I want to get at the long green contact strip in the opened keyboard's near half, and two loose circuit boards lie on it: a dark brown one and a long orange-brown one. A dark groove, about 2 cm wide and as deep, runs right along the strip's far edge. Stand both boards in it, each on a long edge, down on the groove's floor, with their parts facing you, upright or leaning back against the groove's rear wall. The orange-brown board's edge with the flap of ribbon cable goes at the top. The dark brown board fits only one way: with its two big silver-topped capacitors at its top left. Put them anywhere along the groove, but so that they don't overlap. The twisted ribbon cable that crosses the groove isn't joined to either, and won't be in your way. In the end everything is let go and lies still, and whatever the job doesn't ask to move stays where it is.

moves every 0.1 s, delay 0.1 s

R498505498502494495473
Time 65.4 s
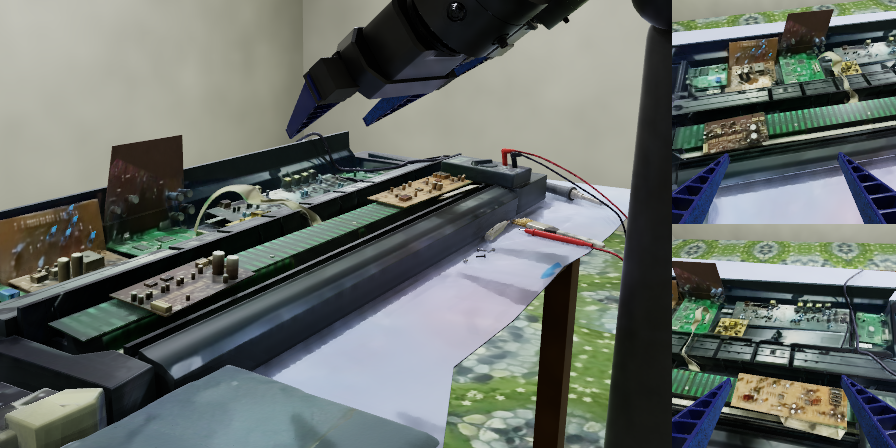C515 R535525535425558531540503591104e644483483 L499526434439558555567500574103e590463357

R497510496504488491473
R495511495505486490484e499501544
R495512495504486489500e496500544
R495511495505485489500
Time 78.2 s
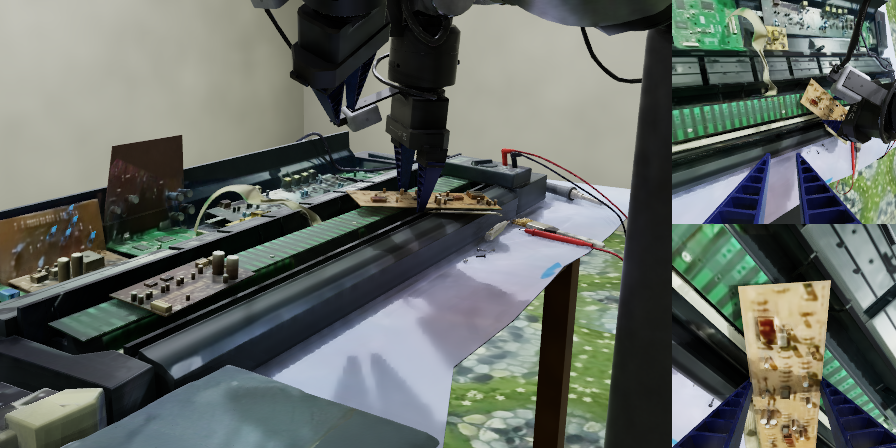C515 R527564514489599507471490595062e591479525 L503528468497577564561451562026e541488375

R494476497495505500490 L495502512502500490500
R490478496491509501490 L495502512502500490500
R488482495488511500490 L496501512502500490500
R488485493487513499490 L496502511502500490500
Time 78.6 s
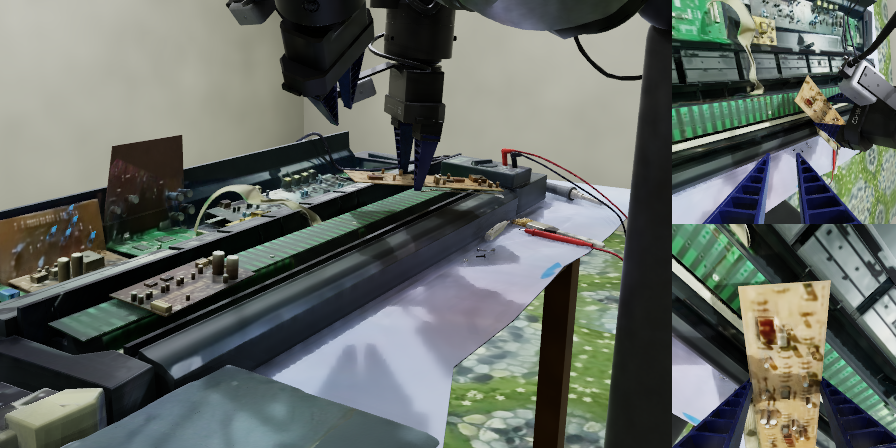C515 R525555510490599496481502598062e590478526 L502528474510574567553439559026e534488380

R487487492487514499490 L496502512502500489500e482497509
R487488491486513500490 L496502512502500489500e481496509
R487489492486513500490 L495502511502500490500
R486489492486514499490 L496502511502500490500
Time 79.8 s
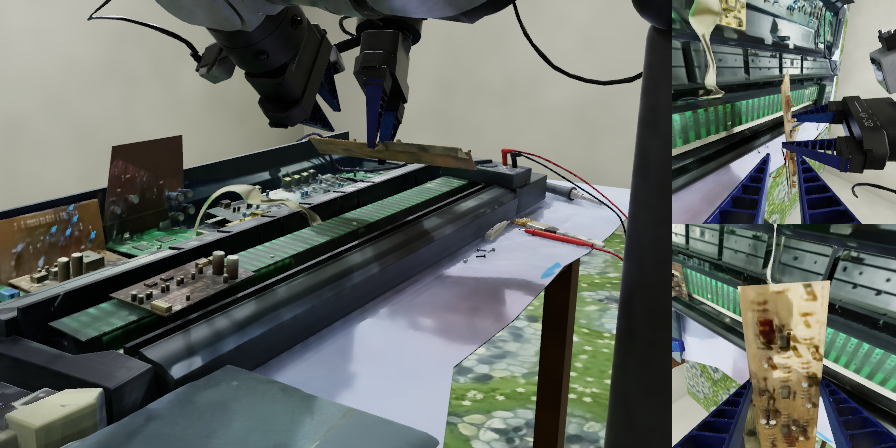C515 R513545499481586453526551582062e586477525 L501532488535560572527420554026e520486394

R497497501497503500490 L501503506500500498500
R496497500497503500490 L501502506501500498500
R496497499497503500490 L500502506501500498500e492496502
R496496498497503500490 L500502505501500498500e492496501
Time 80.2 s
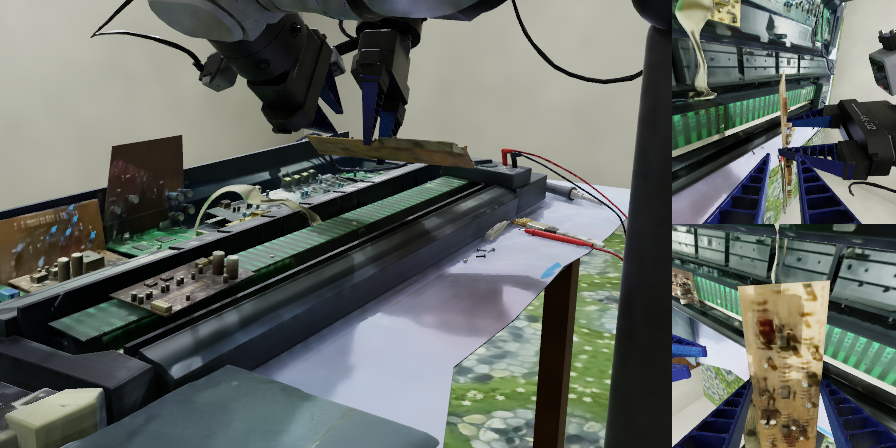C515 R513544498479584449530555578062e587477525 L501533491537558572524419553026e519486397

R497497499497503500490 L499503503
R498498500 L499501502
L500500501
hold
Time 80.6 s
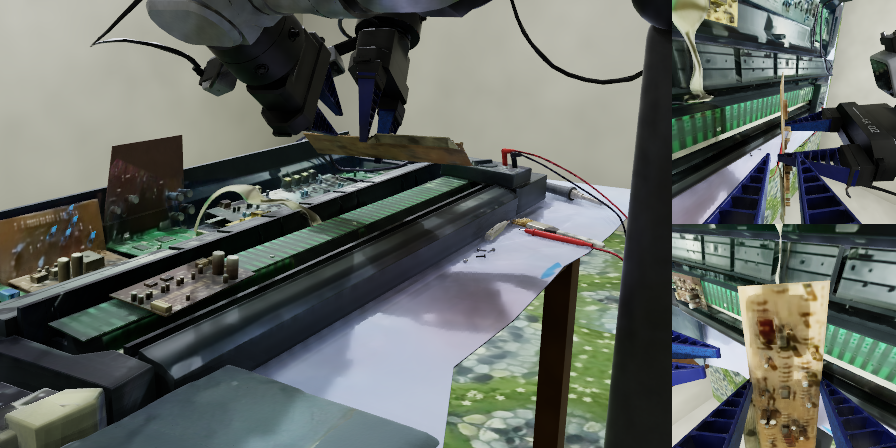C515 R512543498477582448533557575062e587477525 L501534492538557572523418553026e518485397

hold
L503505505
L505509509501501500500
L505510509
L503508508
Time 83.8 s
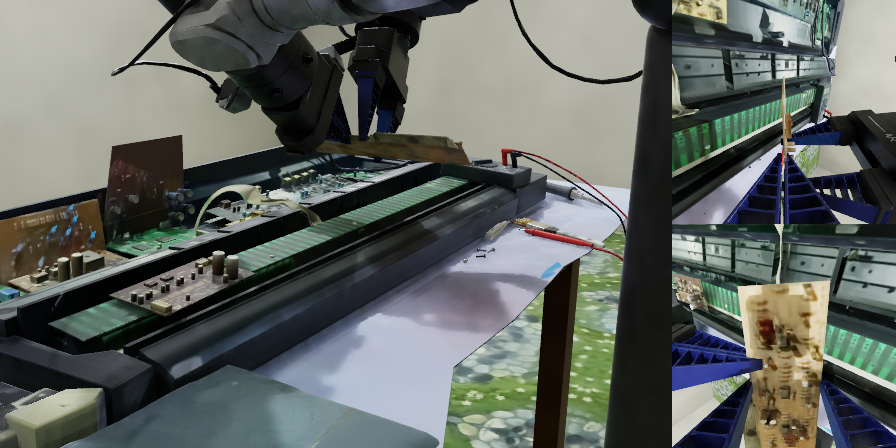C515 R511543498477582447533557575062e587477525 L505540498539556573525417551005e516484401

R500500499500500500516
R500500499500500500516
R500500500500500500513
hold
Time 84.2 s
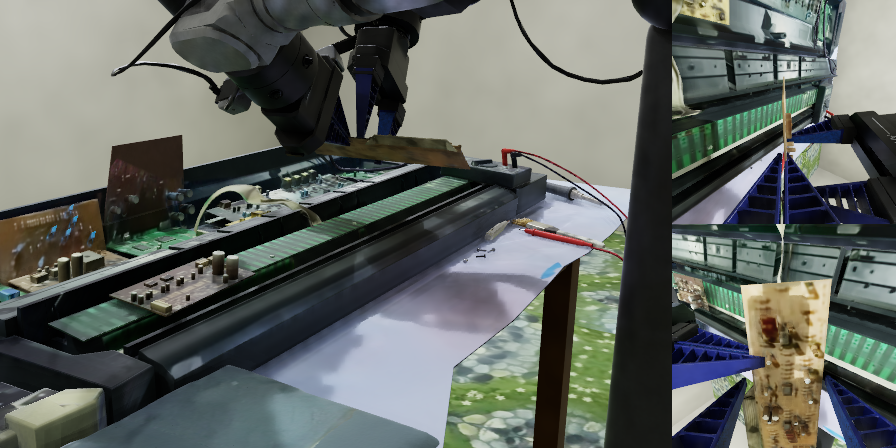C515 R511543498477582447533557575076e587477525 L505540498539557573525418551005e516484401

hold
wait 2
R505492509
R510483518
R510483521 L498500498499506504495
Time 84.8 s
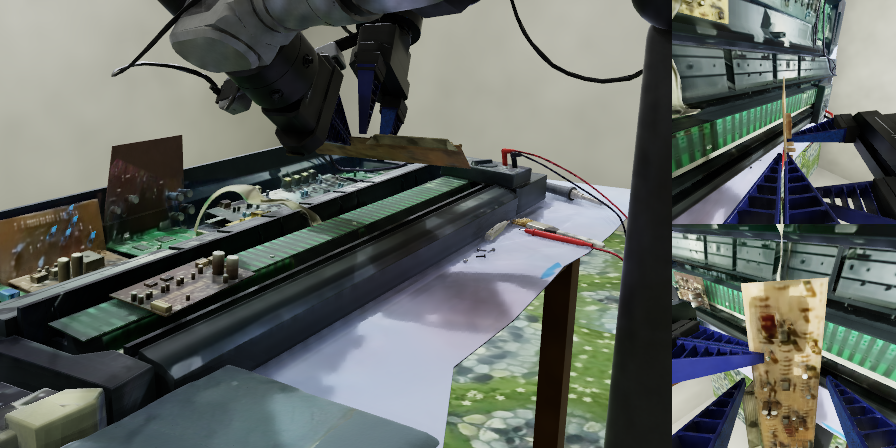C515 R513541500477582447533557575077e587477526 L505540498539557573525418551005e516483401

R509488517 L495501496498512508495
R508494512500501501500 L492501496497515511495
R507498511500502501500 L493502495496515511495
R507500509500502501500 L494502495496515510495
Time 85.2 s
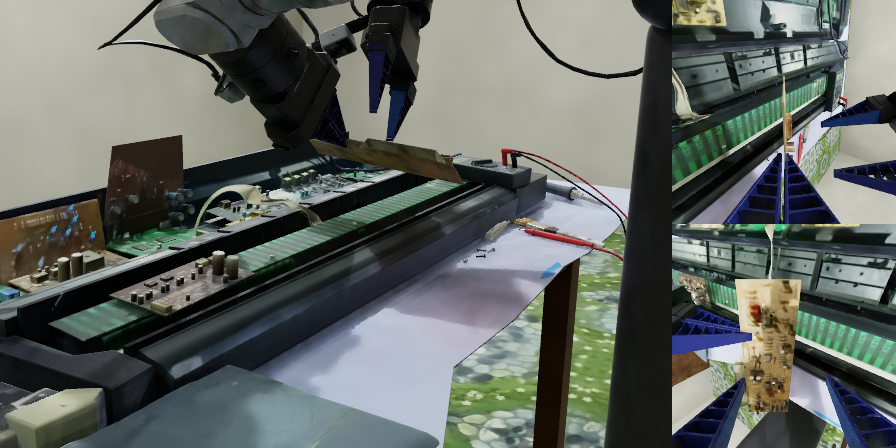C515 R516537507476582448533558575077e592475530 L503541496544565562545424547005e510479406

R506500509 L493502495497516510495
R505500509500502502500 L493502495497516511495
R505500509 L493502495496515511495
R506501509499502501500e511497507 L493502495496515511495
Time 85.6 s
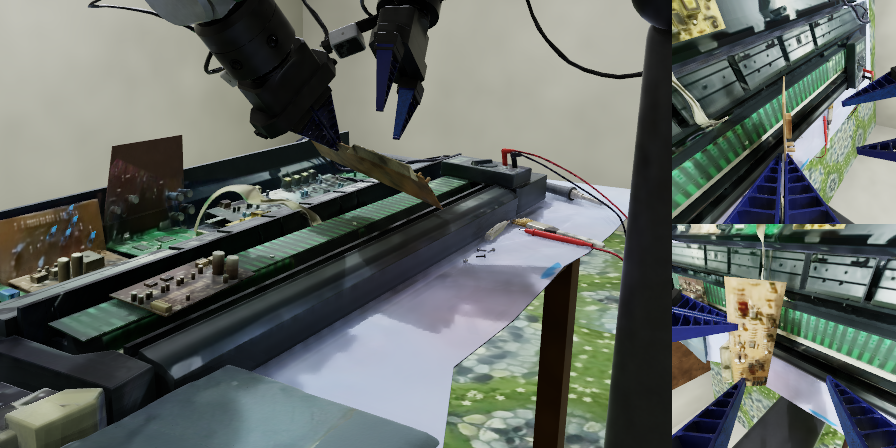C515 R519537510473581448533558574077e595476532 L501542494547574548565434538005e505474412

R506500509e510497508 L493501496497515511495
R507502510500502501500 L493501496497515510495
R507501509 L493501495497515510495
R506500509500502501500 L494501496497516510495
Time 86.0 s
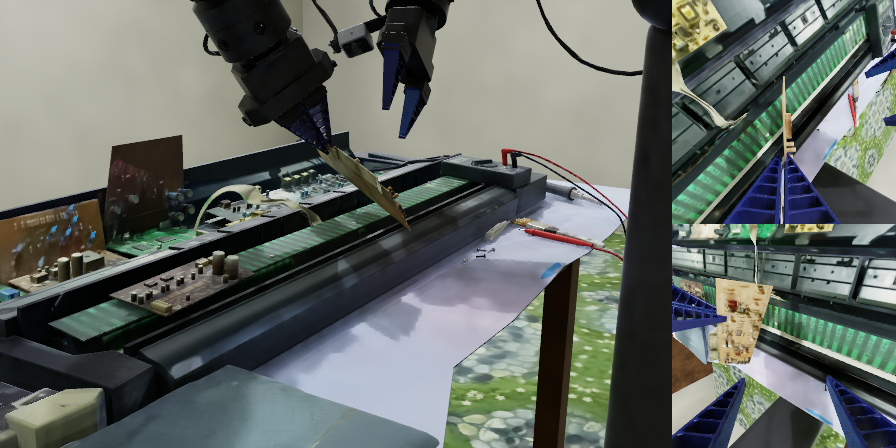C515 R521537514471581448534559573077e599475534 L498542492544583535581447525005e502469418

R506500509 L495502496496516511495
R506500509500502502500 L495501497496515511495
R506500510 L495501496497516510495
R506500509500502501500 L494501497497516510495
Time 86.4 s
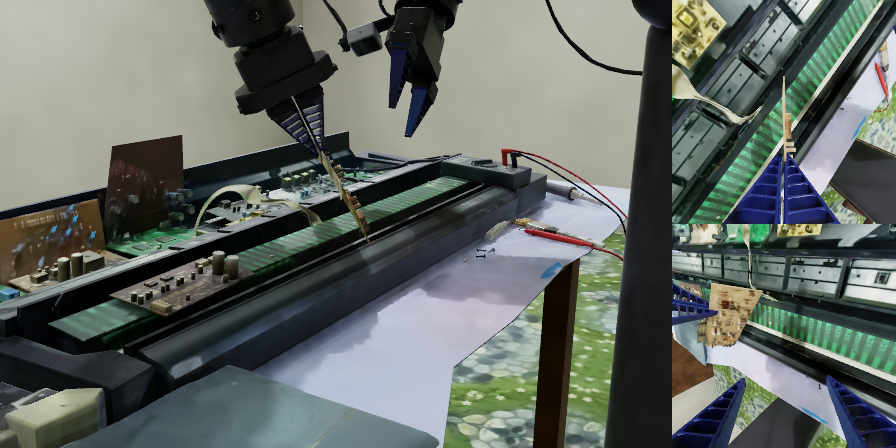C515 R523536517469580449534560572077e602475535 L496543490537590521592460507005e501466422

R506500509 L494501496497515511495
R506501509500502501500 L495501496497516511495
R506500510500502502500 L494501496497516510495
R506500509 L494502497497516510495
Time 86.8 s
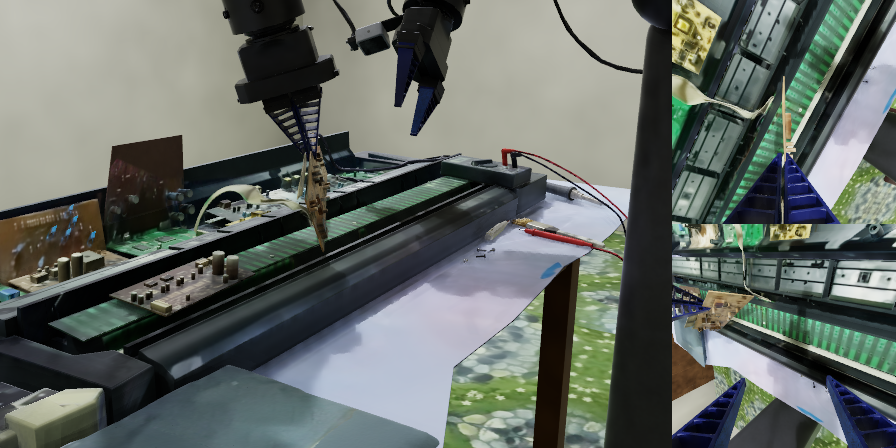C515 R525536520467580449535560572077e604475535 L494544488528595511596473491005e501464425

R506500509500502501500 L494503497497516511495
R506500509 L495503497497516511495
R507501510500502501500 L495502497497516510495e497494503
R505500509500502502500 L495502497497515509495e497494502
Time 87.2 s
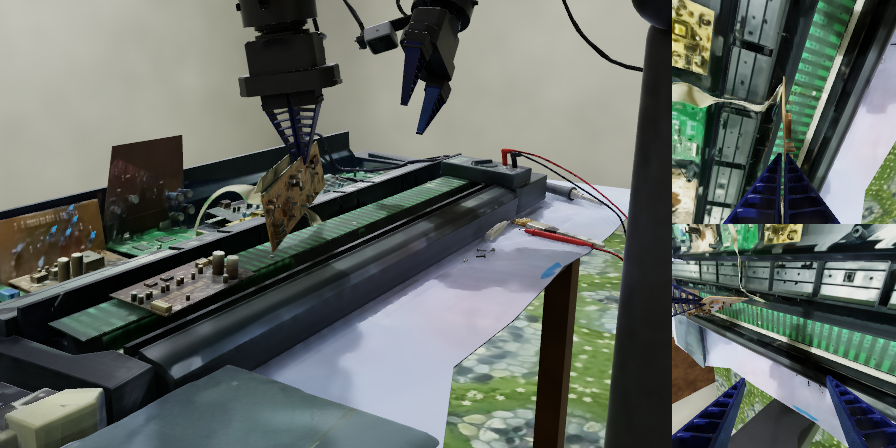C515 R527536523465579450535561571077e607474536 L492545486515599501594486470005e501463427

R505501507 L492502497498512509495
R504500506 L495501498498510507495
R503500504 L497500499499506504495
R503501504499501500500 L497500499499506504495
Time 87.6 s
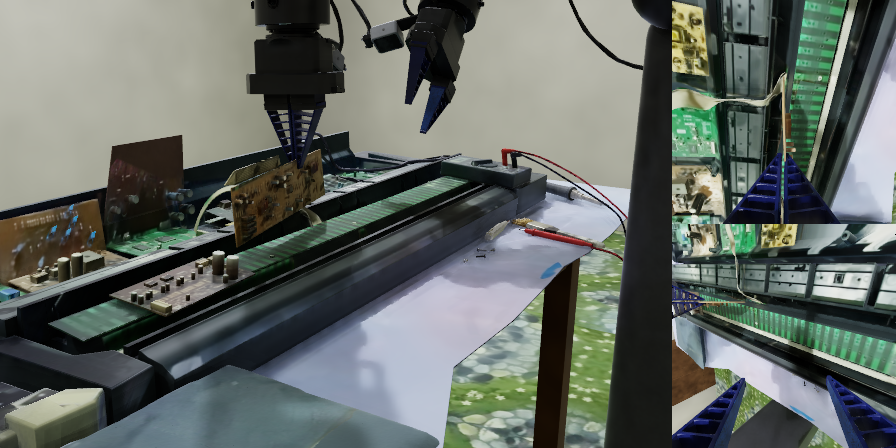C515 R529536526463579451535561571077e610474536 L490546484504600496589494455005e500462427

R503500504499502501500 L496501499499507505495
R504501506 L496502498499509506495
R504500505 L496501498499508505495
R502500503 L498501499499504503495
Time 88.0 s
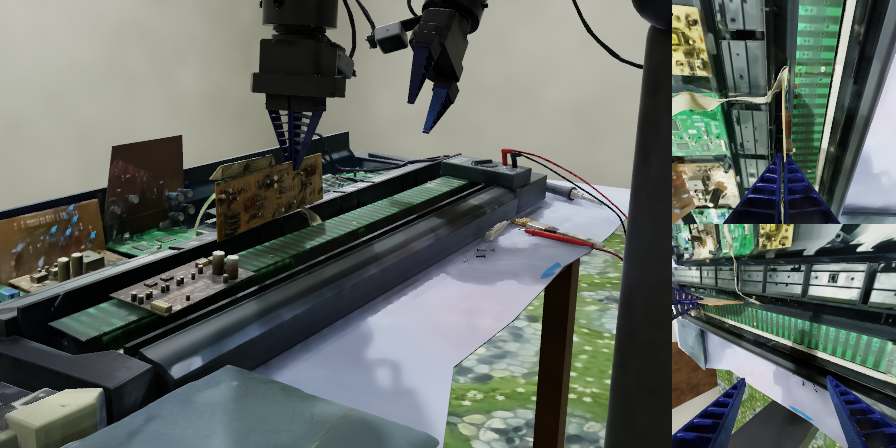C515 R530536527461578450536562570077e611474536 L489547484498600495585499447005e500462427

R501501502
hold
hold
hold
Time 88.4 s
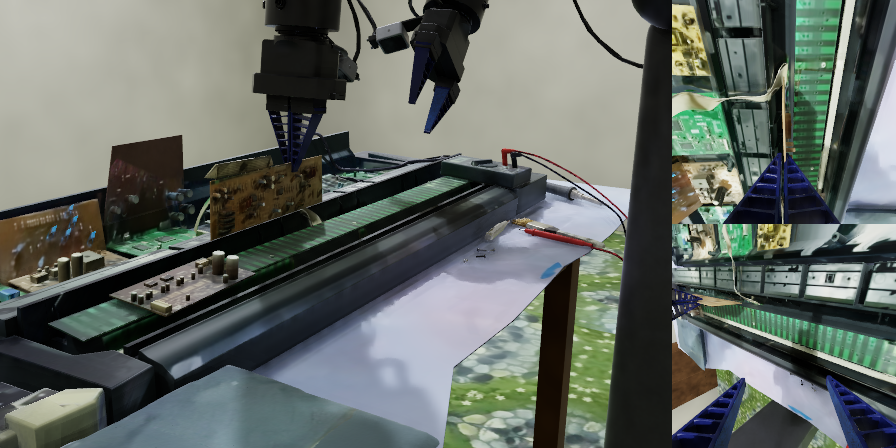C515 R530537528461578451536562570077e611474536 L488547483496600494584500446005e501462427

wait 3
L501509501
L501516501
L502515499
L501513498
L501512500
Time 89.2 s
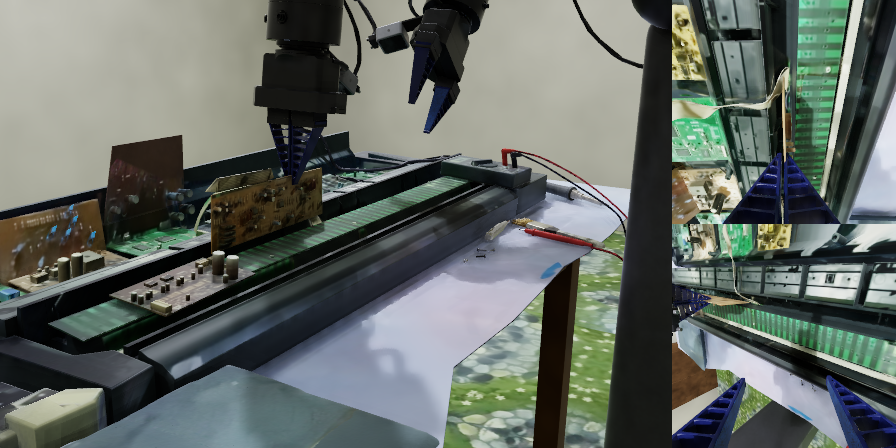C515 R530537528461578451536562570077e611474536 L488552484495600494584501446005e502463429

L501511499
L501509499
L501507499
L501506500
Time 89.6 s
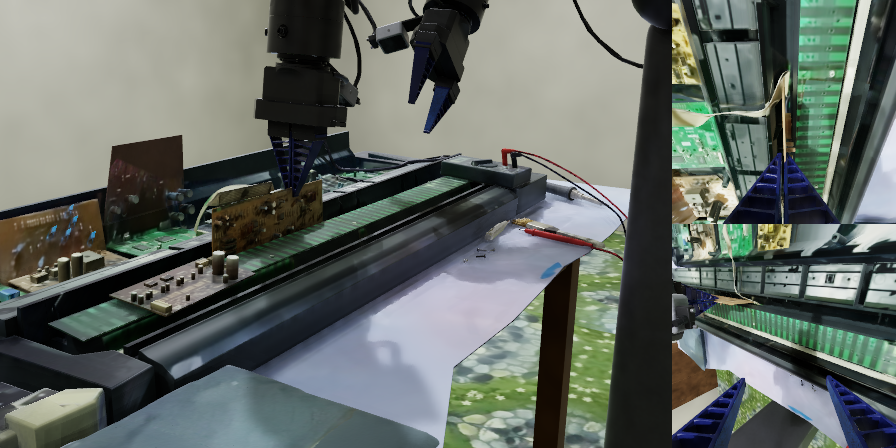C515 R530537528461578451536562570077e611474536 L489555484495600494584501446005e504464430

L501506499
L501507499
L501507499
L501505499
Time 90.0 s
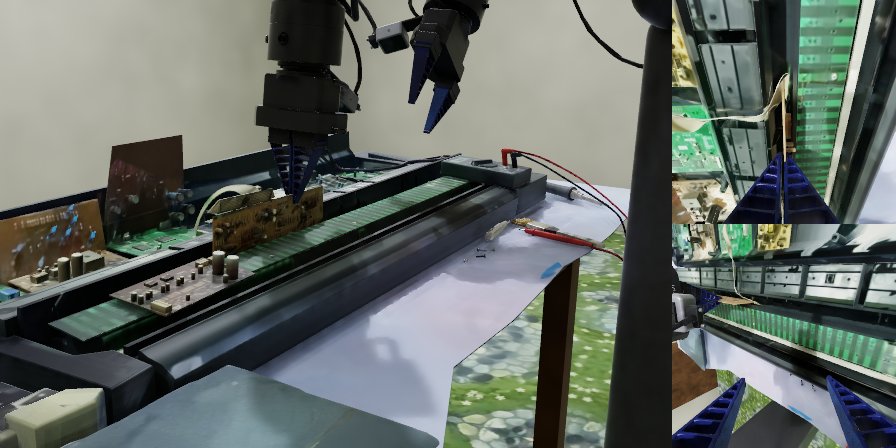C515 R530537528461578451536562570077e611474536 L489557484495600494584501446005e505465430

L501503499e498497501
L501502500e497496501
hold
hold
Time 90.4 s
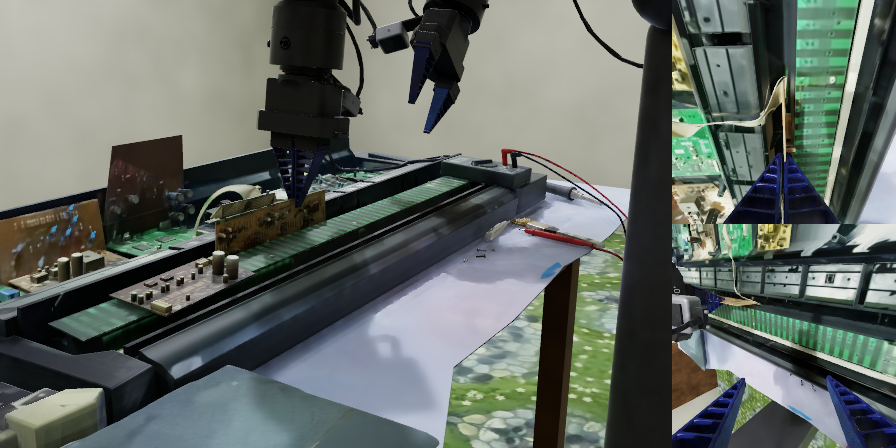C515 R530537528461578451536562570077e611474536 L489558484496600494584500445005e505464431

hold
hold
hold
L500500499500500499514
L500500499500500500507
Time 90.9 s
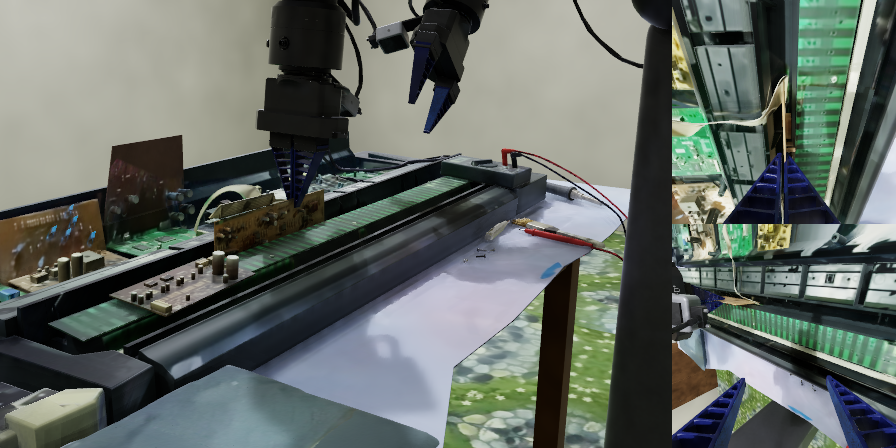C515 R530537528461578451536562570077e611474536 L489558484496600494584500445006e505464431

L500500500500500500505
hold
hold
hold
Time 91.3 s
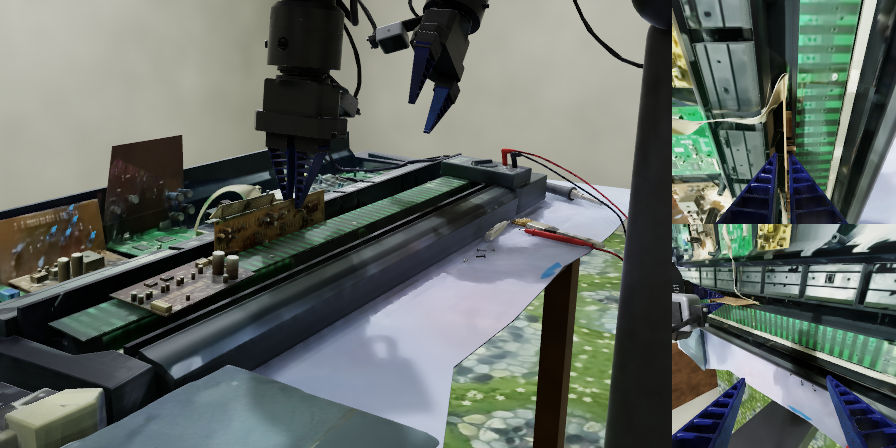C515 R530537528461578451536562570077e611474536 L489558484496600494584500446013e505464431

L497500503
L493500505
L490498506
L490498506
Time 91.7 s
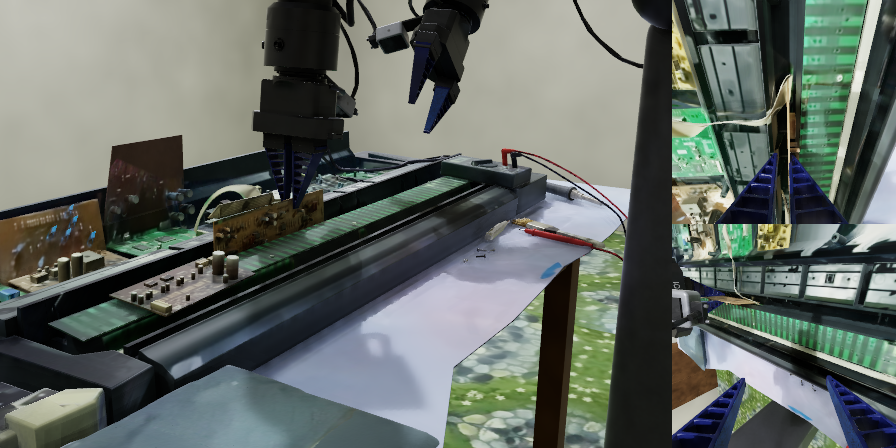C515 R530537528461578451536562570077e611474536 L487558485496600494584500445013e505463432

L493493505
L496488503
L497482502
L498478501
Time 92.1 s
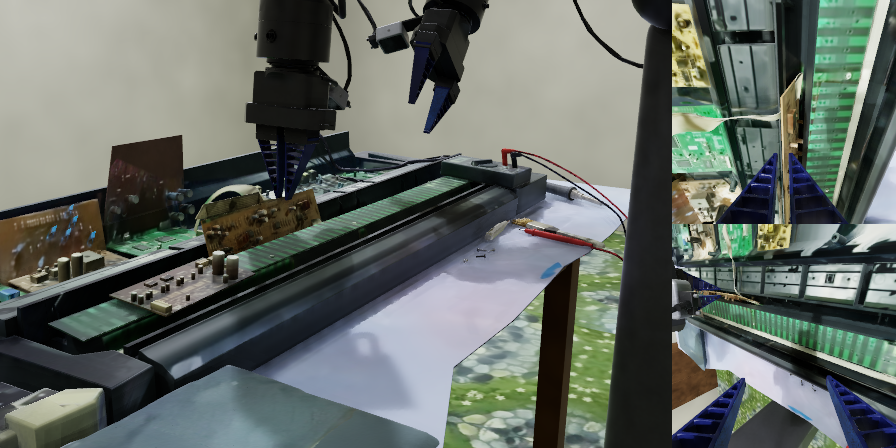C515 R530537528461578451536562570077e611474536 L485554486496600494584500445013e504461434

L499485501
L499494501
hold
hold
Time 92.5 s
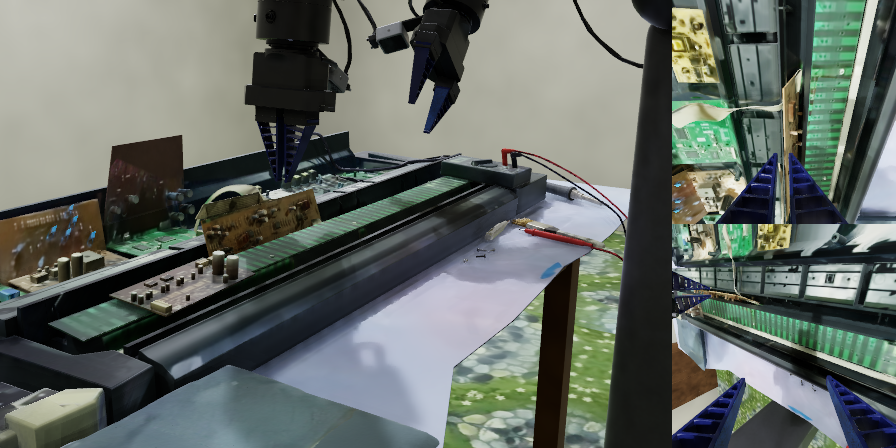C515 R530537528461578451536562570077e611474536 L485551486496600494584500445013e502460432

hold
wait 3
L497491488501500500540
L494482475501500501540
L492486466501500501540
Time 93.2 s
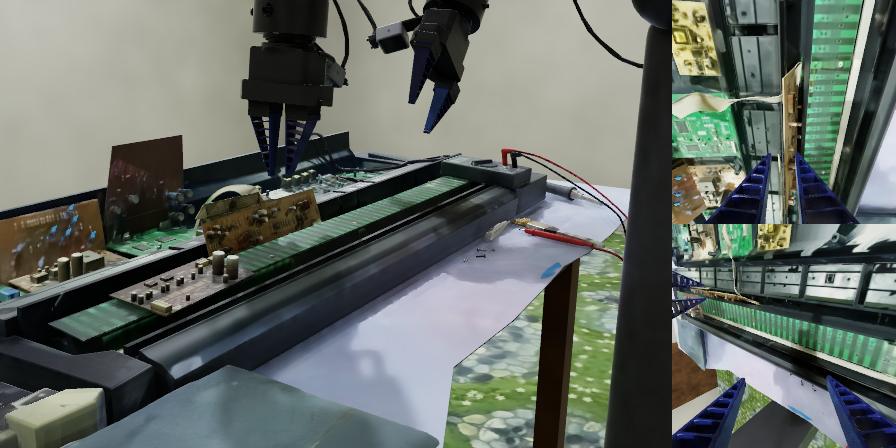C515 R530537528461578451536562570077e611474536 L483547481495600495584501446044e499460426

L494493468502500500540
L494498471502500499528
L494500471502500500513
L492501468
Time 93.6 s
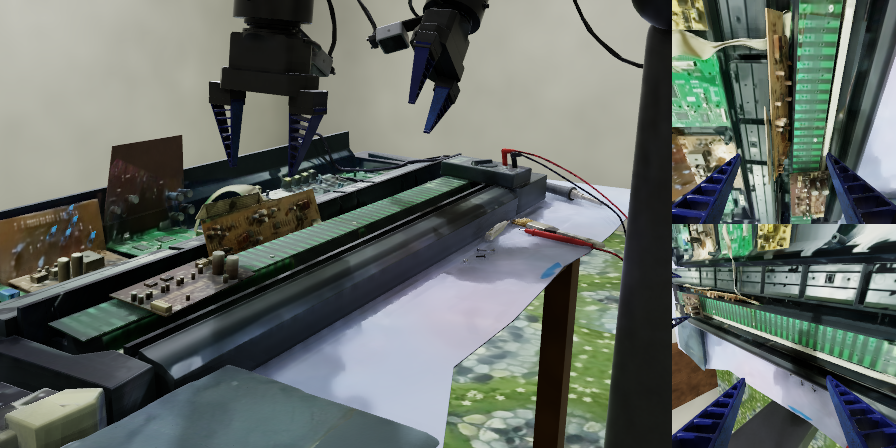C515 R530537528461578451536562570077e611474536 L480545470495600497584503447082e493459412

L490502466501499500500
L491502467502499500500
L491503466
L491504466502500500500
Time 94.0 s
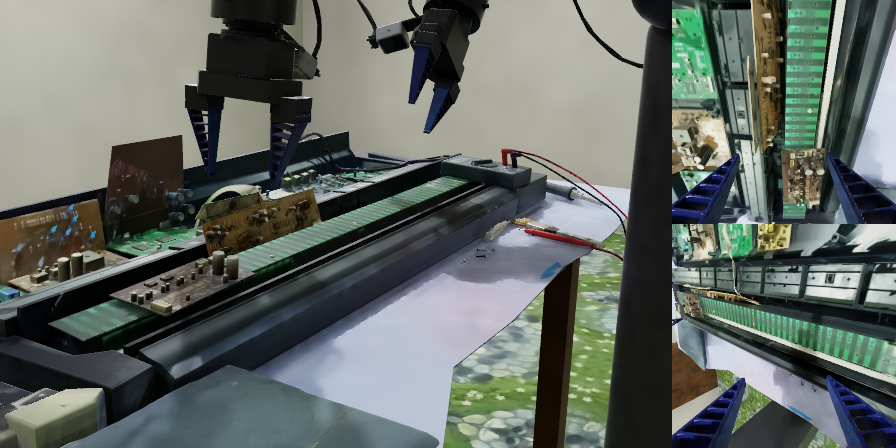C515 R530537528461578451536562570077e611474536 L475545455494600499585505448083e491458396

L491507468e504501466
L492510468501499500500e506502469
L494511471502499500500
L496507481
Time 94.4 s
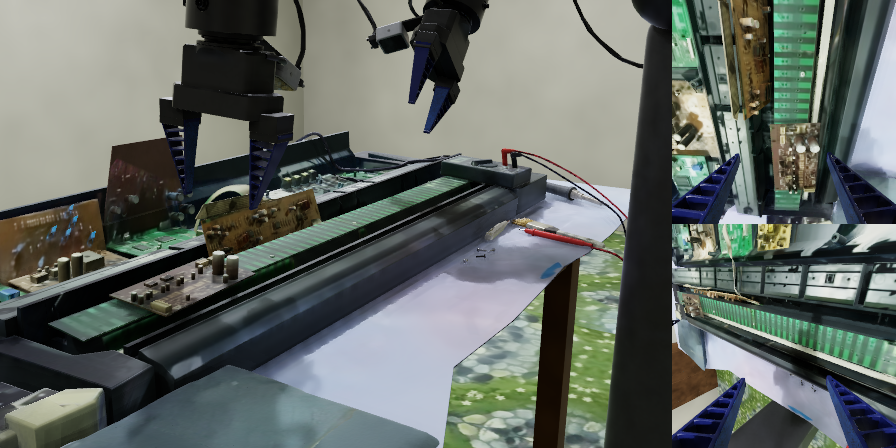C515 R530537528461578451536562570077e611474536 L472547444494600502586506449083e491458385

L497507486
L496508488
L496508484
L497507487501499500500
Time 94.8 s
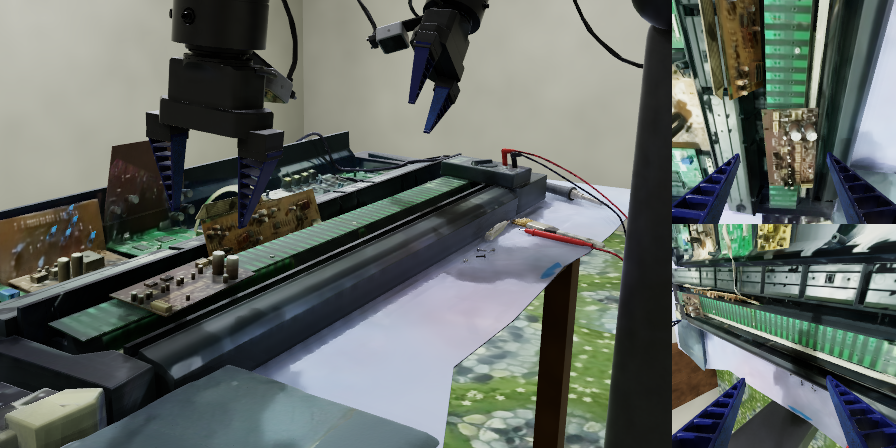C515 R530537528461578451536562570077e611474536 L470550438494600503585507448083e492457380

L498506490
L499505492
L499504494
L499503494
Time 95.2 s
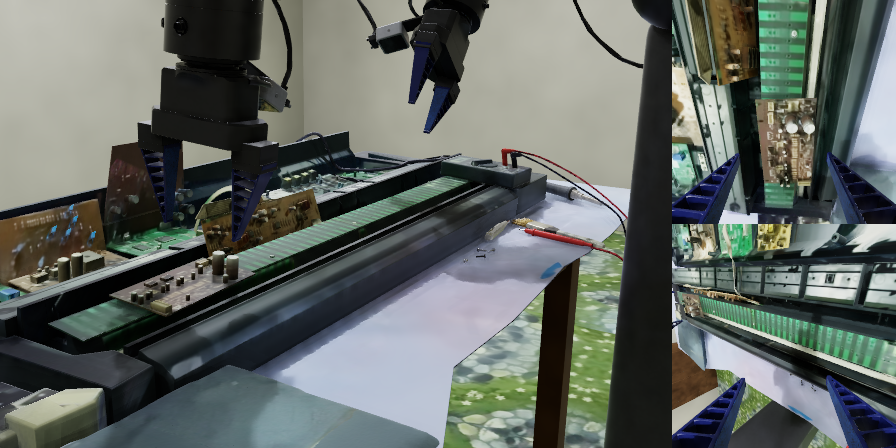C515 R530537528461578451536562570077e611474536 L469552434493600504586508449083e493457376

L499503494
L499504494
L499504494
L500503496
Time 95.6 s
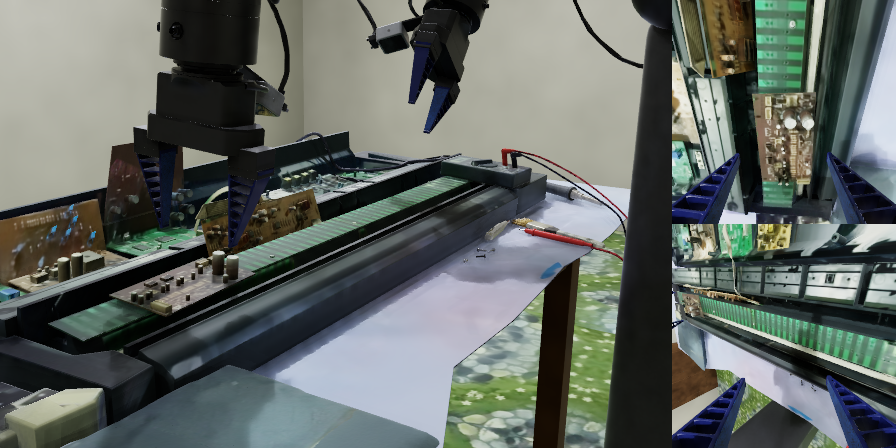C515 R530537528461578451536562570077e611474536 L468553432493600504586508449083e494457376

L500502498
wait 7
L500509500
L499516501
L500518500
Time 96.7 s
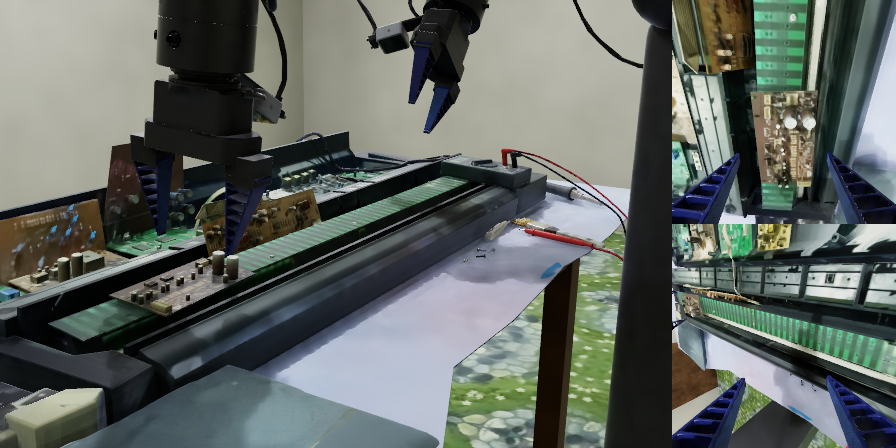C515 R530537528461578451536562570077e611474536 L468555432493600504586508449083e494457376

L499514500
L499510499
L500508500
L500507500
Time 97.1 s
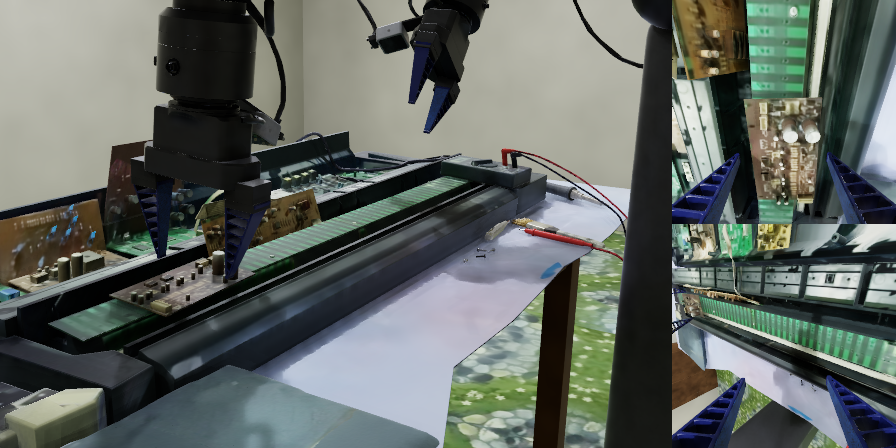C515 R530537528461578451536562570077e611474536 L467561432493600504586508449083e495460378

L500507500
L500507500
L500506500
L500506500
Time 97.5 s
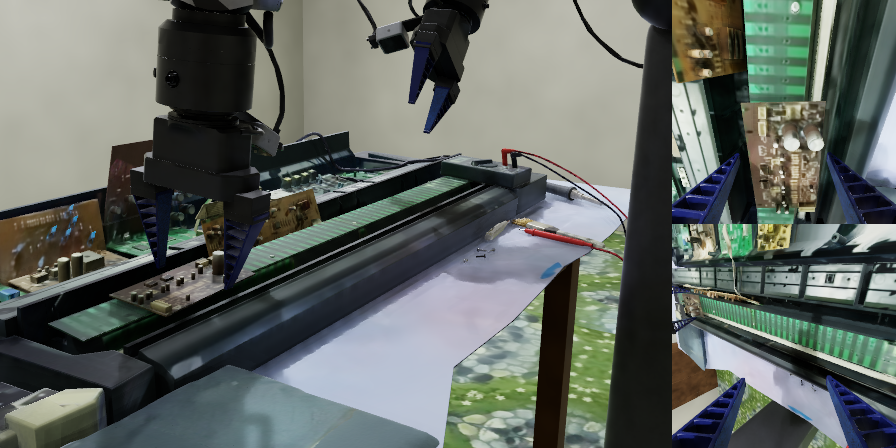C515 R530537528461578451536562570077e611474536 L467563432494600504586507449083e496462379

L500505500
L501503500
hold
hold
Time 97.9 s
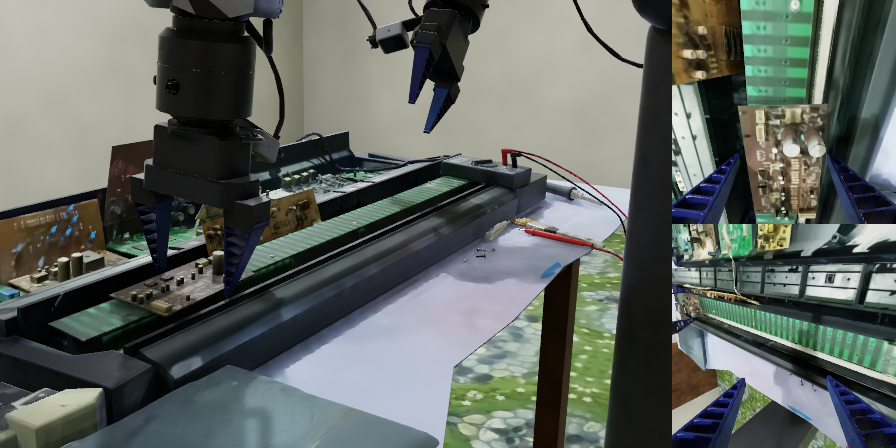C515 R530537528461578451536562570077e611474536 L467564432494600504586507449083e496462379

hold
R500500500500500500460 L500500500500500500472
R500500500500500500460 L500500501500500500472
R500500500500500500461 L500500501500500500482
R500500500500500500480 L501500500500500500487
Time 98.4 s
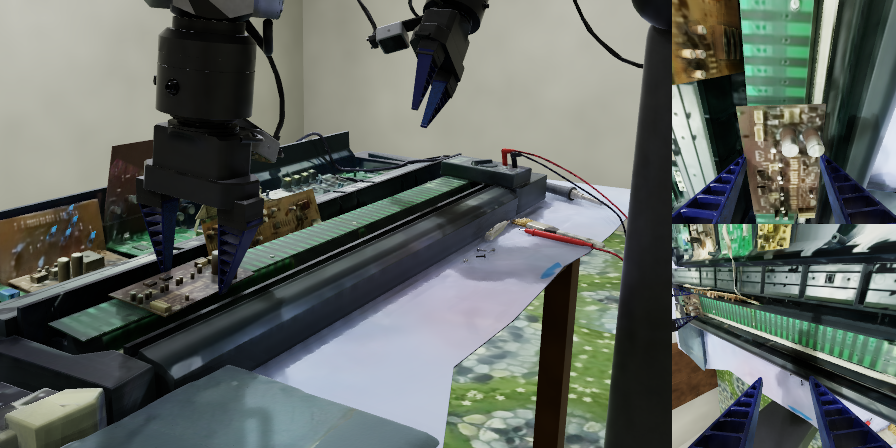C515 R530537528461578451536562570034e611474536 L467565432493600503586507449069e496462379

R500500500500500500492 L501500500500500500487
L500500500500500500487
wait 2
R498498497 L503489500
R495496493501498500500 L505478500500499499490
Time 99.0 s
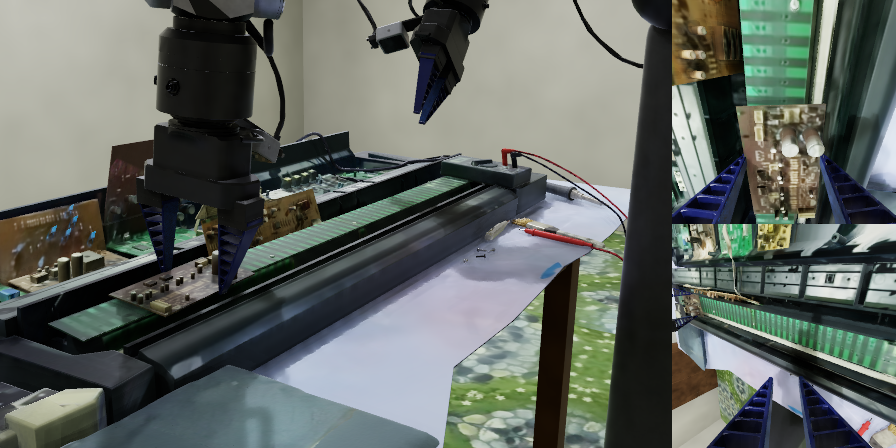C515 R530536528461578451536562569026e611474536 L468563432494600503586507449069e496461379

R493496491501497500500 L507474504502495497490
R492495490501497501500 L509475509503492495490
R492495491 L512477514504488493490
R492495491501497501500 L514478517504486492490
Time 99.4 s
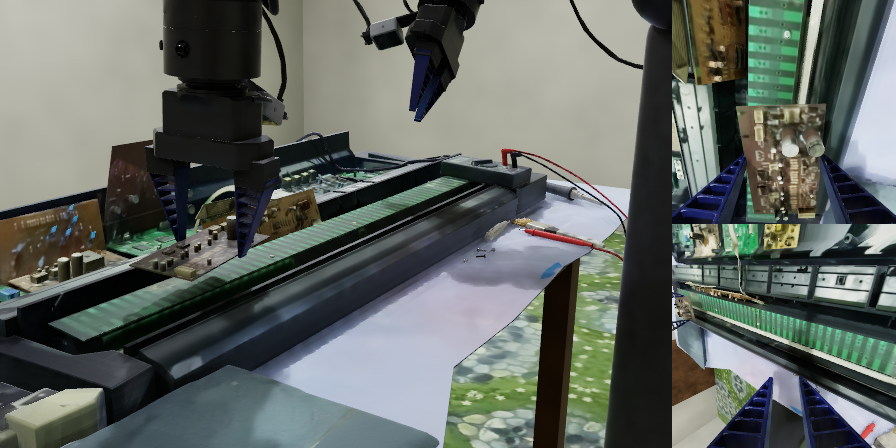C515 R528535525462578451534561571026e609474536 L472555434500600505591502458069e494458376

R492495491501497500500 L515479518504485491490
R492495491501497500500 L515479518505485491490
R492495491 L515481519505485491490
R492495491501497501500 L515483518505485490490
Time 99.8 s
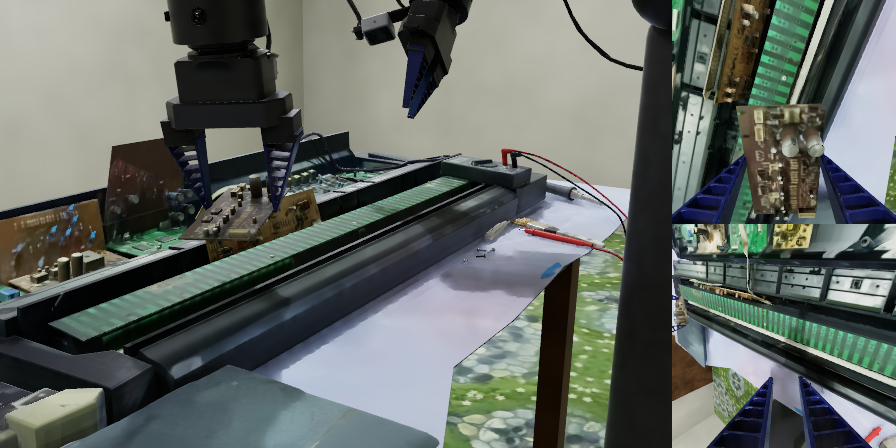C515 R525533522464579450532561573026e607474536 L480546442513598514598490481069e494458377

R492495490501497501500 L513489520505484490490
R492494490501497500500 L511494522504484490490
R493495491 L509498523504485490490
R492495491500497501500 L507499524505485490490
